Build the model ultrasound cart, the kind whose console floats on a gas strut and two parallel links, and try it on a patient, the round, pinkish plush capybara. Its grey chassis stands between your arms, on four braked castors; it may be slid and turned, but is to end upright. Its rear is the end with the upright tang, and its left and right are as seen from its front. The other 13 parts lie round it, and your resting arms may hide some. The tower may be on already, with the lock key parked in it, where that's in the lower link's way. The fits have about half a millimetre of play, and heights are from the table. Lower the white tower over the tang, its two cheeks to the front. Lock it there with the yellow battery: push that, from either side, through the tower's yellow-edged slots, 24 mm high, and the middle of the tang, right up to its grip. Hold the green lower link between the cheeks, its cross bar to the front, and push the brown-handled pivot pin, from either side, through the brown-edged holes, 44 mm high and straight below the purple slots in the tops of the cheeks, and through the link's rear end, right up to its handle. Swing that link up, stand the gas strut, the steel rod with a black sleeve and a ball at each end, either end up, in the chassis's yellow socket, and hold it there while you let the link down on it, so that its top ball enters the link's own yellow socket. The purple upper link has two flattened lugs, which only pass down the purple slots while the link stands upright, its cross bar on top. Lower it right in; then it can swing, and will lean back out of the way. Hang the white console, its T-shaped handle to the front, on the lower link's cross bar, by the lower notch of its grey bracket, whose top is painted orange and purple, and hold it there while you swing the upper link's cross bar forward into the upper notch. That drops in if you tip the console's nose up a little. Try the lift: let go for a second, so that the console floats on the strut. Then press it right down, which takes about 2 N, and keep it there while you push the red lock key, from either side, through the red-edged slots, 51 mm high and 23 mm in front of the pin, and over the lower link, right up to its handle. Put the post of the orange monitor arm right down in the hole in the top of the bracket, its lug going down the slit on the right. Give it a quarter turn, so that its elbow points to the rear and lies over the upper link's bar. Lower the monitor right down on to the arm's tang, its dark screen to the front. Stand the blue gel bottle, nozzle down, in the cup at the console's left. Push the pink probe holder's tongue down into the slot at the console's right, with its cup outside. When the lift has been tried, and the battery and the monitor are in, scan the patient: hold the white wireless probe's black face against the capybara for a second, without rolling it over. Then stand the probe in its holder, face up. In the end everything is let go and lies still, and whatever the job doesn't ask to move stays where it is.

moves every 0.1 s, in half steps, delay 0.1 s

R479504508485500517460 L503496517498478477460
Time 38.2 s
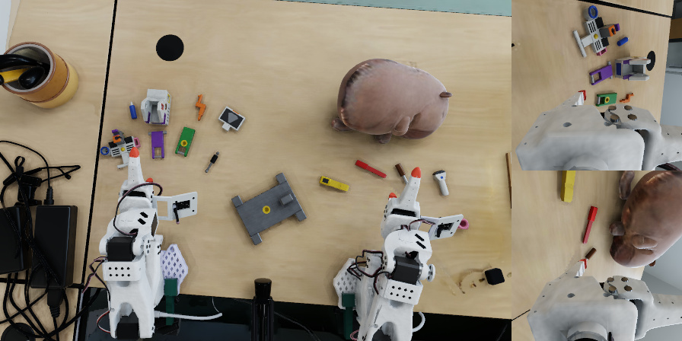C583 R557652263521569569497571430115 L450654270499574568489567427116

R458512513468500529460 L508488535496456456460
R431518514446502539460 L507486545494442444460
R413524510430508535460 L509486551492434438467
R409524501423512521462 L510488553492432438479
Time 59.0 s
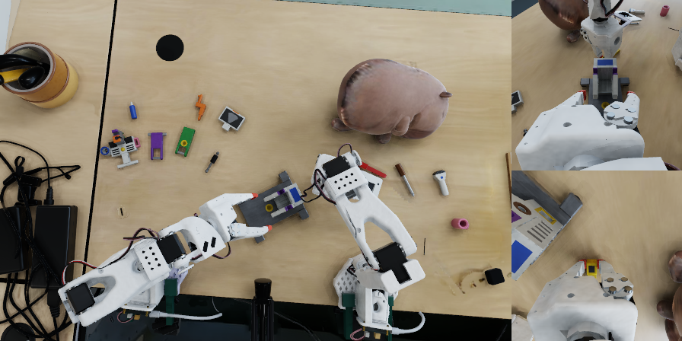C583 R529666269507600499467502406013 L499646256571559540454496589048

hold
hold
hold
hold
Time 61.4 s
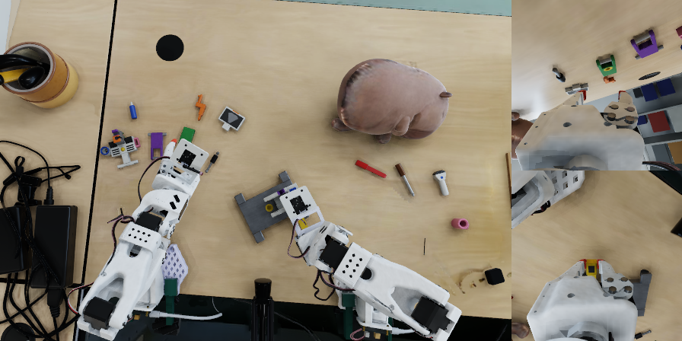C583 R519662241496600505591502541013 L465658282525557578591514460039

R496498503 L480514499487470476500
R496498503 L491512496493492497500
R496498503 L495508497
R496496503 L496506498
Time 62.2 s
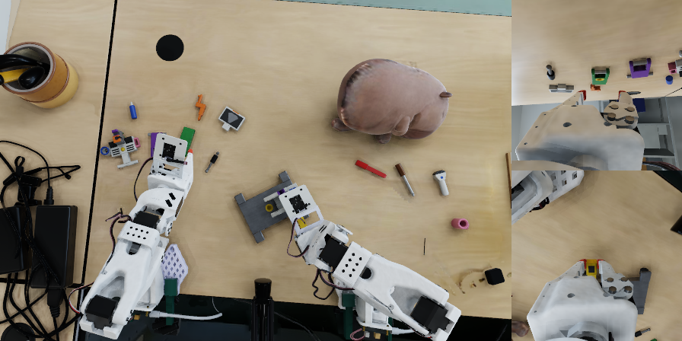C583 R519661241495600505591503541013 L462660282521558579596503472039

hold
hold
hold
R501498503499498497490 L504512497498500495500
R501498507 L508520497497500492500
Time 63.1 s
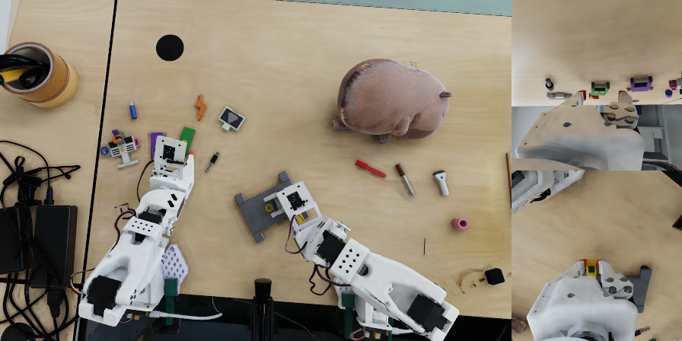C583 R518661243496600505590501543013 L462665281521558579597499475039

R496500509 L499506502500500500500
R494502513 L494500504502498501500
R495500511
R499500506 L499500502
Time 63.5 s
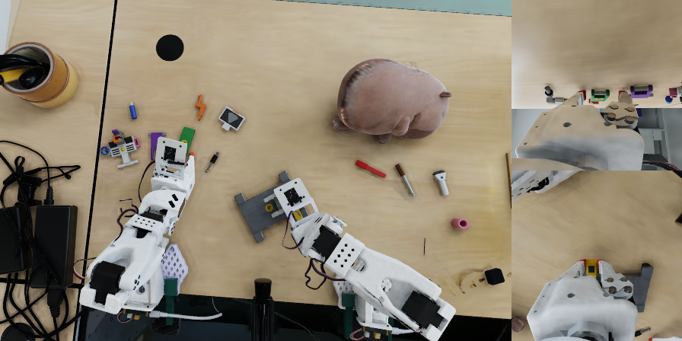C583 R517662244497600505590501543013 L462666281521559578597499475039

L496500503502498501500
L496500503501498503477
L498498504502500501477
L499500502500500500485
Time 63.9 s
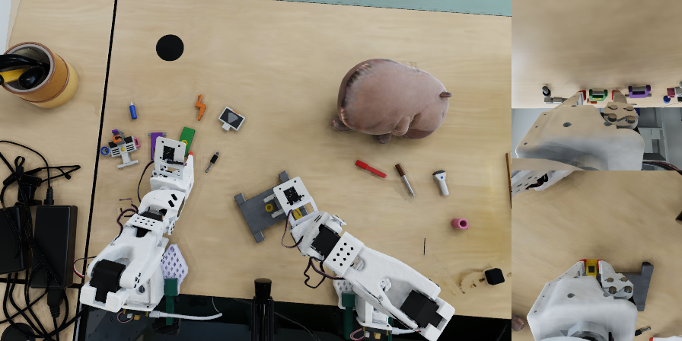C583 R517662244497600505590501543013 L461666282520558579597499476022

L502500501500500500495
L502500501500500500495
L501498503502500501495
L499500502500500500505
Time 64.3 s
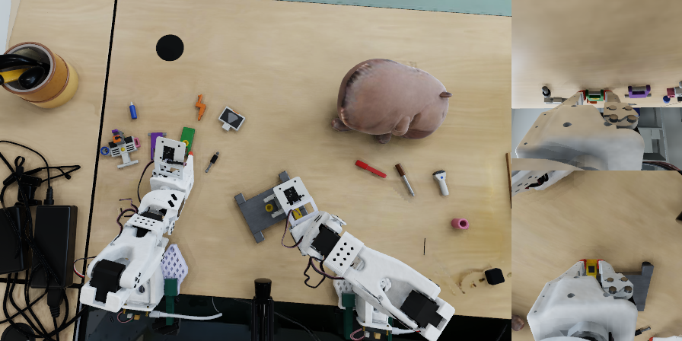C583 R517662244496600505590501543013 L461666282520558579597499476021

hold
hold
hold
R496500509502496501490 L510476494502508501500
R493500519504492502490 L520452485502514501500
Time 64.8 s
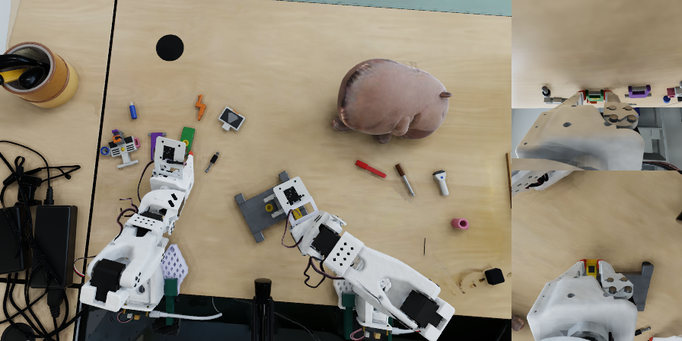C583 R517662245496600506590501544013 L461666281520560577597500475021

R491500523503492499490 L547442471509528495500
R489498523503494499490 L570444456511544492500
R488498525502498501507 L570448451512546493500
R488498525 L560452453513542491500
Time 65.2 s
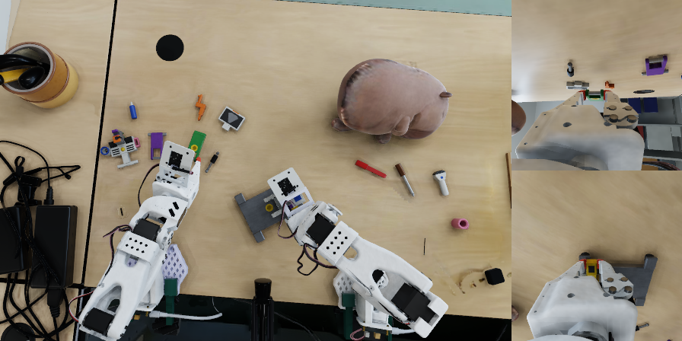C583 R515662250497600506588500548013 L470656275536556574590499457021

R490498515 L534470474510524494500
R496500505 L513490491504508495500
L507492499
R497498501 L507494499
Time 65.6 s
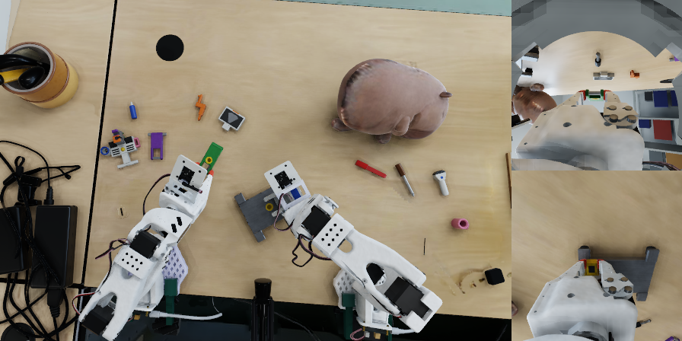C583 R515662251497600507588500547013 L474653272544553572586499448021

L505496498
R496498503 L505494498
L503498499
L503496499
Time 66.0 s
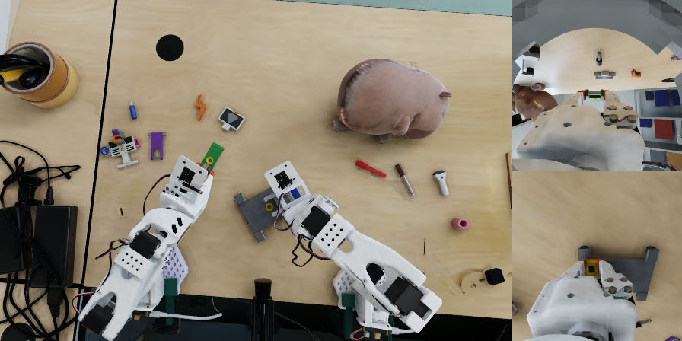C583 R515662251497600507588500547013 L474653272545553572585499448021

hold
hold
hold
hold
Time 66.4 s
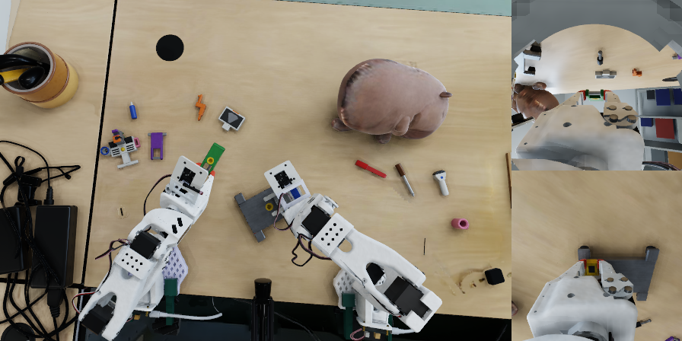C583 R514662252497600507588500547013 L474653272545553572585499447021

R503500499502496501514
R508500497502492501509
R510502494497494496505
R508504493
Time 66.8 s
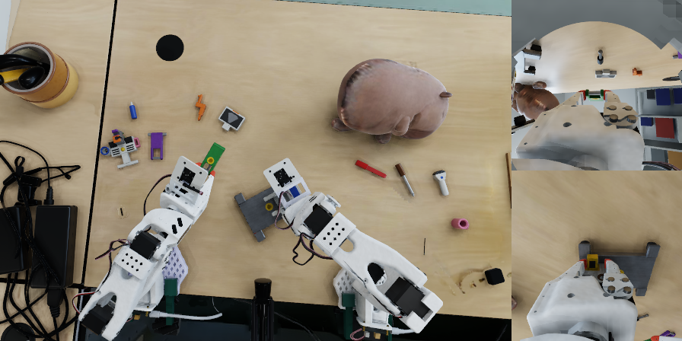C583 R514661253494599510587501550023 L474653272545553572585499447021

R511476477495498496500
R515448465495498497500
R508462473
R505494485
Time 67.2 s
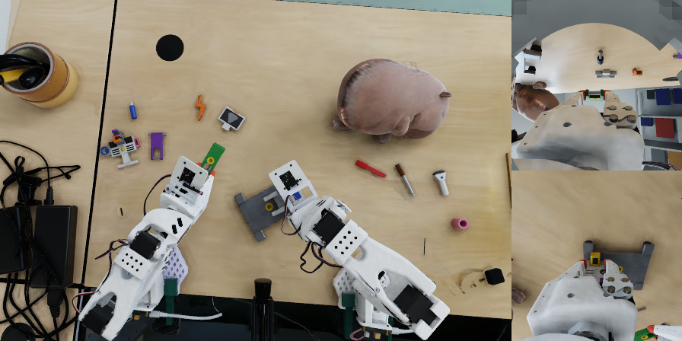C583 R516654251493599511587501549022 L474653272545553572585499447021

R504506486494498495500
R504504486494498495500
R506506487494498495500
R506506487494498495500
R504504491
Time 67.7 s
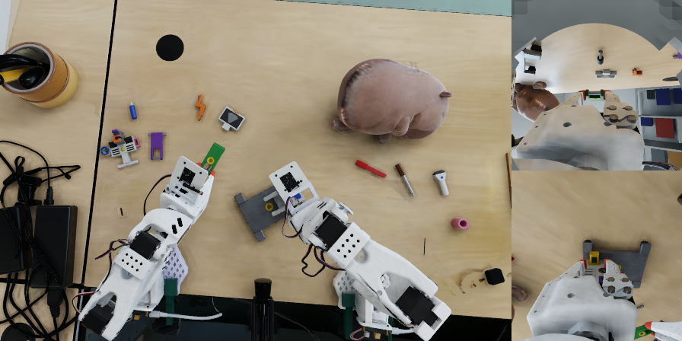C583 R516654251493599510587501550022 L474653272545553572585499447021

R501502494
R502502496
hold
hold
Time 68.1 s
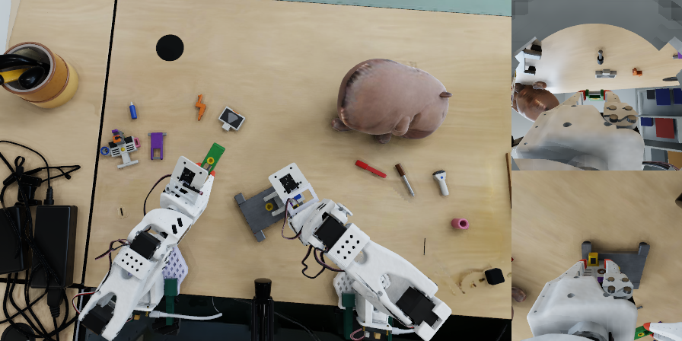C583 R516654250494599509587501550022 L474653272545553572585499447021

hold
hold
R526502510496542498500 L516474485496512505500
R551506518495586497500 L530448470489524508500
R560506524496608498500 L538452456486534511500
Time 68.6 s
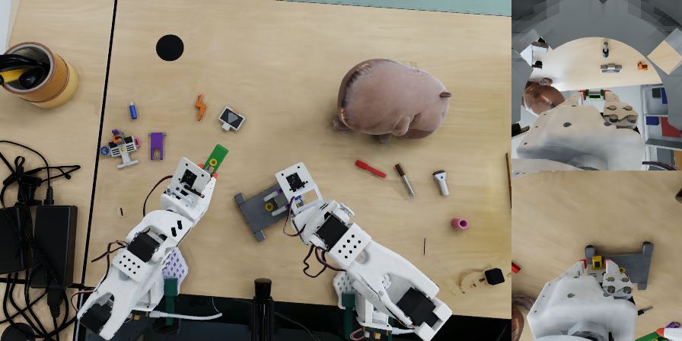C583 R520655251498600508597501523022 L478647269551554567580499440021

R557508525496612498500 L543472447485540513500
R553508532498614499500 L542494440486546515500
R551506537502614501500 L538508434486546515500
R552506540502614501500 L528532445489538515500
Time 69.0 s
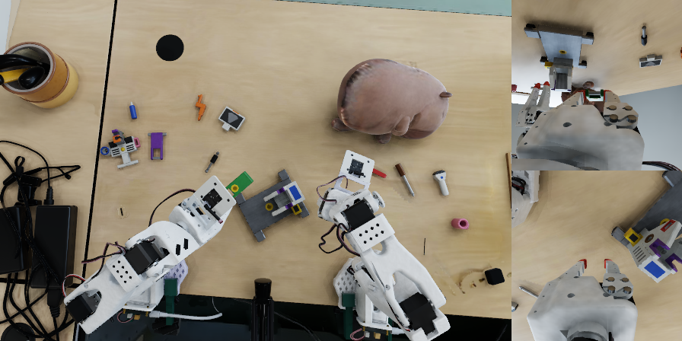C583 R532656256504600505582500443022 L487643257563565542556498417021

R552510540500614500500 L519550456492530512500
R555508537503614499500 L514550471496520509500
R561508531503616499500 L513538482497512505500
R565508531504616497500 L506522492498506504500
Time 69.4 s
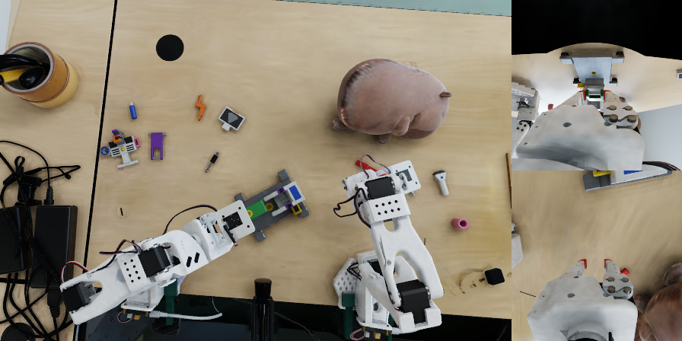C583 R543658262508600498510497401022 L491650250567568529542498409021

R568508530504614497500 L499512497
R572508534504614495500 L498508499
R577508539502612496500 L498508499
R572508534500596496500 L497508501
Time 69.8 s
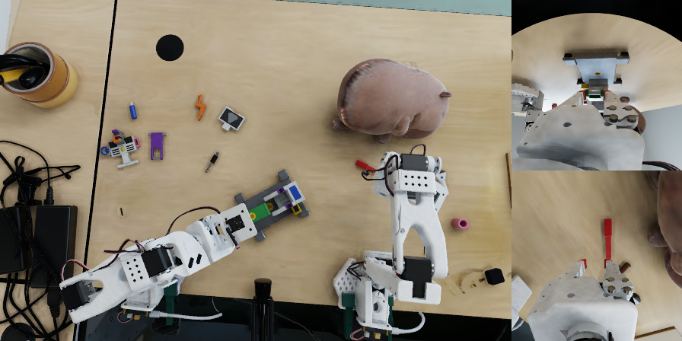C583 R557660269507600493433500426022 L491651250567568529541498409021

R565506526500582496500 L498508499
R537504515502546496500 L498506499
R513502506503512499500 L499504502
R505500503
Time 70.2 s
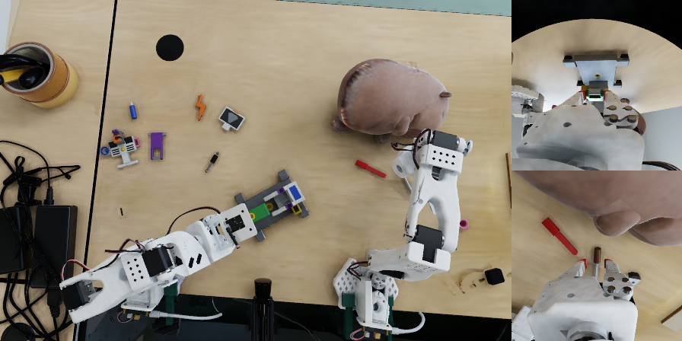C583 R565661273506599490411500453022 L491651250567569528541498409021

R505500503
R505500503
R505500503
R504500500
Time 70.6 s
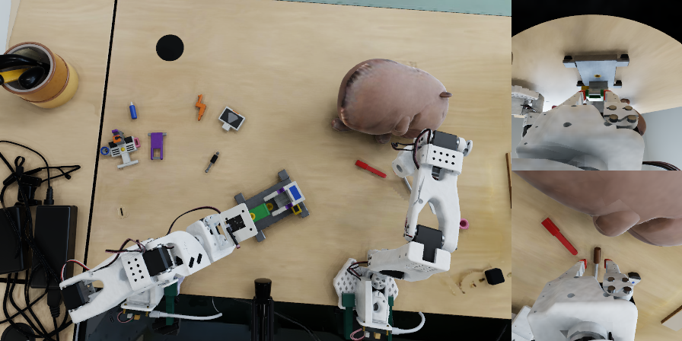C583 R565661273506599490411500454022 L491651250567569528541498409021

hold
hold
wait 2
R499512502498500499500 L501502503
R496522503497502501500 L504504506501498498500
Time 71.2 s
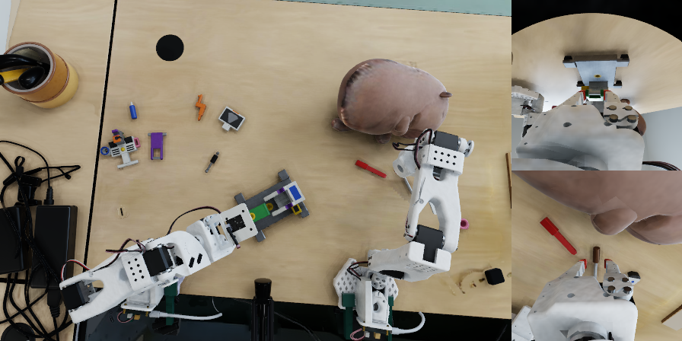C583 R565661273505599490411500455022 L491652250567569528541498409021

R496522503 L504504506
R496518503 L505502504
R496518500 L505502504501498498500
R497516501497500501500 L505500504
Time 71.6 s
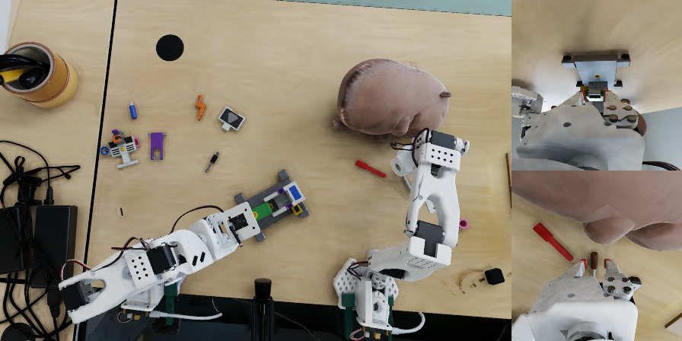C583 R566665273506599490410501457022 L492652251567568529541498409021

R504508502 L503500504
R507502503
R506502505
R505502503
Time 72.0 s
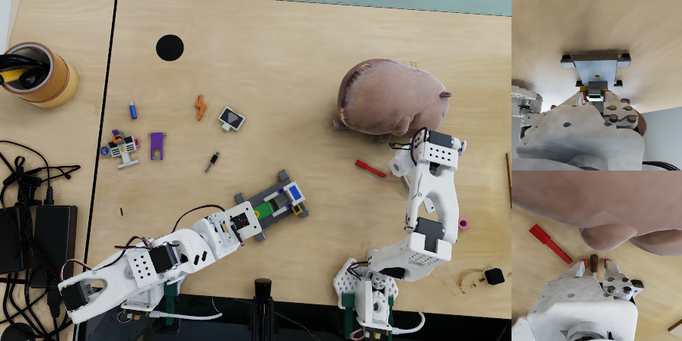C583 R566666273505599489410500457022 L493653251567568529541498409021

R504502502500498500484
R502502501500498500484
R500502500500498500490
hold
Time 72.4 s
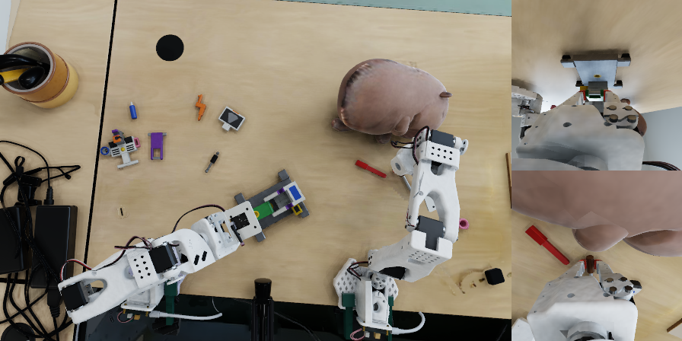C583 R567667273505599489409500458010 L493653251567568529542498409021

hold
hold
hold
hold
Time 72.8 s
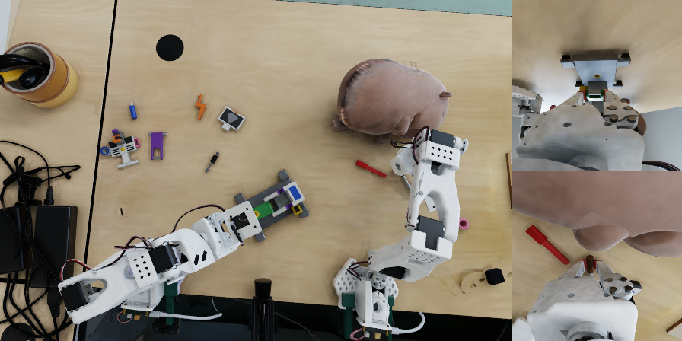C583 R567667273505599489410500457009 L492653251567568529542498409021

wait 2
L508504506502500496508
L519506511505500494500
L522510510503500493500
L518510509503500493500
L511508505
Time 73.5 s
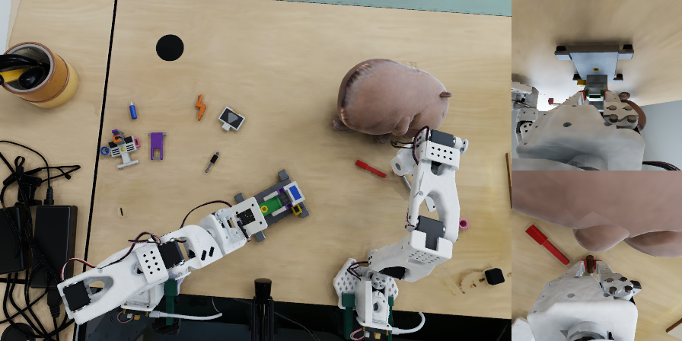C583 R567667273505599489410500457009 L497653253572562532542498409021

L507508503504502497500
L509510504504502495500
L507512503502500496500
L502514501501500498500
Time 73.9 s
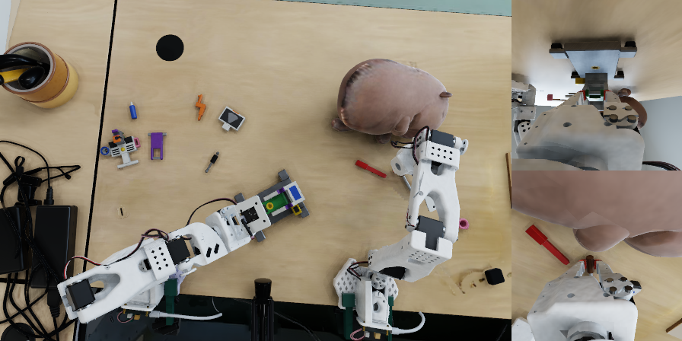C583 R567667273505599489410500457009 L499654255574558533542498409021

L498516499502500496500
L499514497
L499510497
L498504499
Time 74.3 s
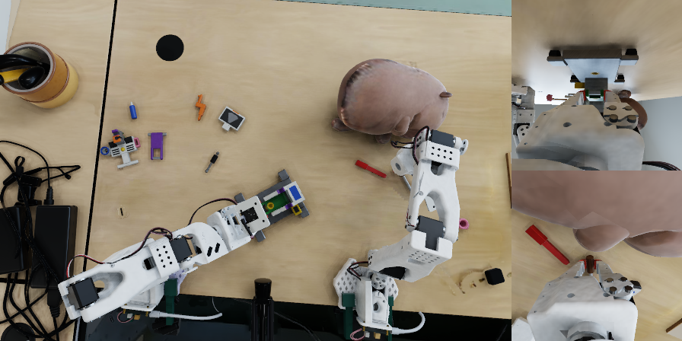C583 R567667273505599489410500457009 L499656255575556534542498409021

hold
hold
hold
R484470497502486501491
R467438495502470501491
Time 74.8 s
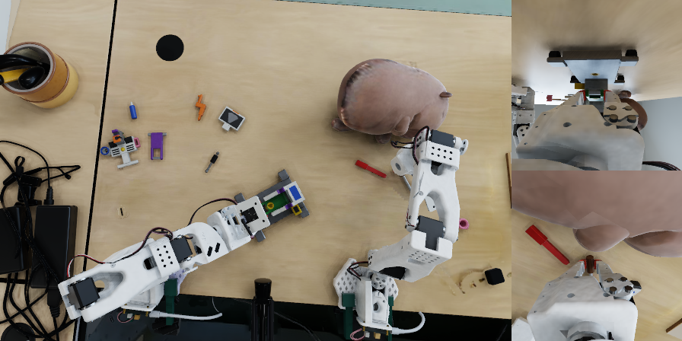C583 R567666273505599489411500455009 L499657255575557534542498409021

R436430476504434502491
R410444457503404504491
R409460445500394504491
R418468450503394504491
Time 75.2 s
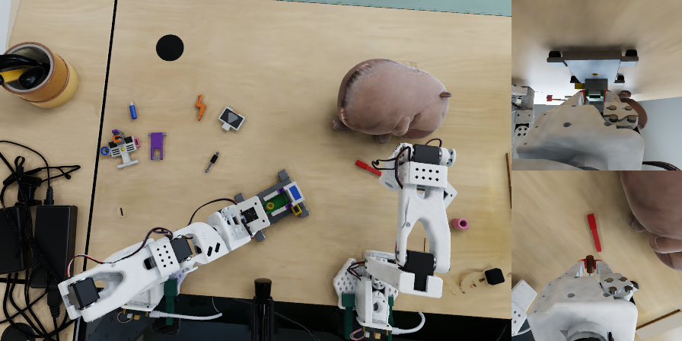C583 R551653267508600497453501412009 L499657255575557534542498409021

R427476454504394502491
R431482458505394503491
R437488457505394503491
R443490453505394503491
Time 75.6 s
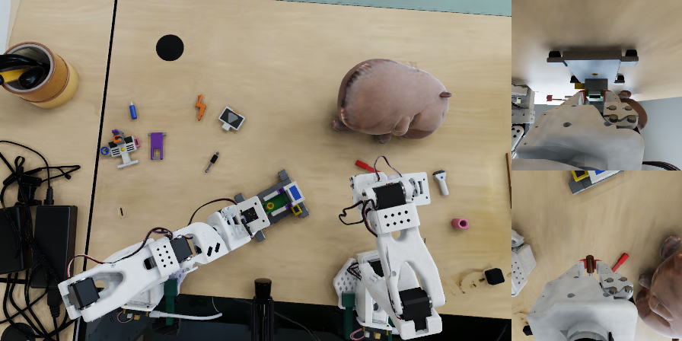C583 R537650259505600506529505404009 L499657255575557534542498409021

R454492447508392502491
R463494443508392502491
R465498443508394502491
R465502448508394502491
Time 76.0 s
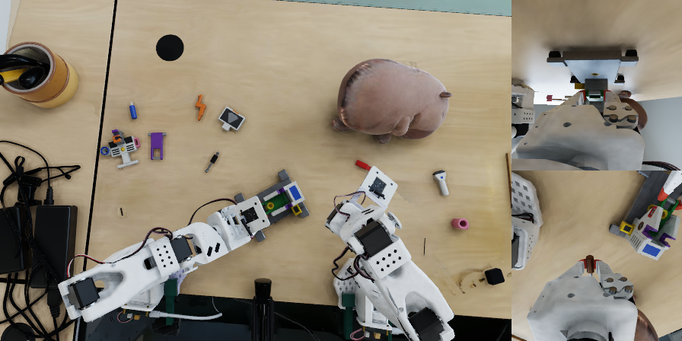C583 R528648248495599513588511454009 L499657255575557534542498409021

R463514452504394500491
R462526453502392496491
R465530461502408496491
R469530463500418496491
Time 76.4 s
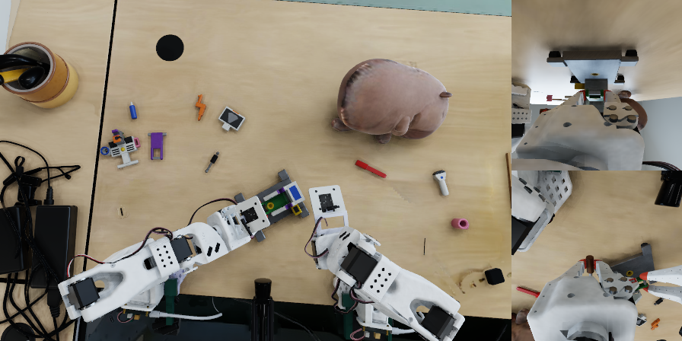C583 R520653239488599509596509527009 L499657255575557534542498409021

R481518484502456496491
R493508506501490498491
R497504512
R498504510
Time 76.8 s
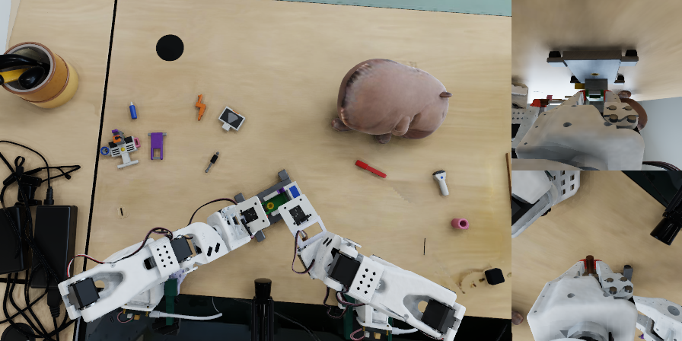C583 R517655238488599507588507546009 L499657255575557534542498409021

R497502505
hold
hold
hold
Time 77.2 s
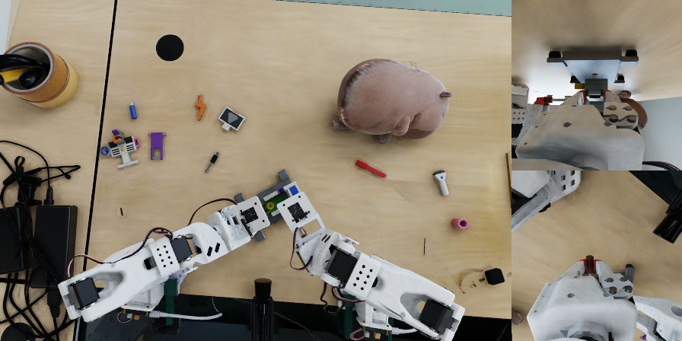C583 R517656238489599507588507546009 L499657255575557534542498409021

R499500506501500498491
R496500509
R492500512
R491498514
R493498514501500498491
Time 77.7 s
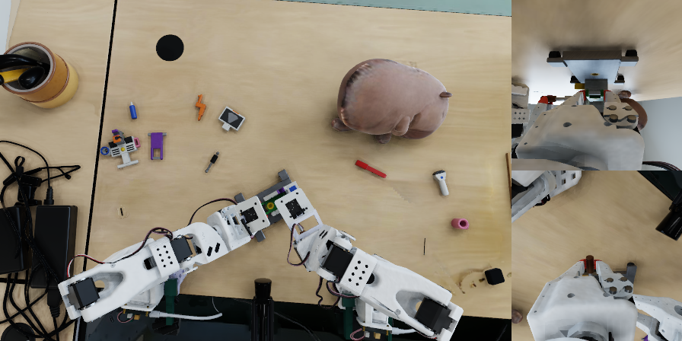C583 R516656240490599507588505546009 L499657255575557534542498409021

R493500514
R494500513
R494500513
R493500514
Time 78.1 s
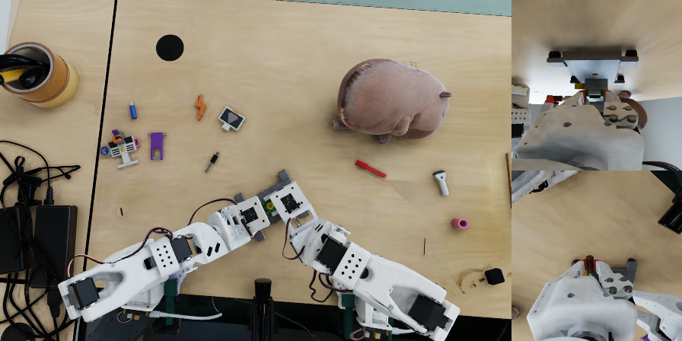C583 R515656242491599507588504547009 L499657255575557534542498409021

R494500513
R498500510
R499500506
R497498505
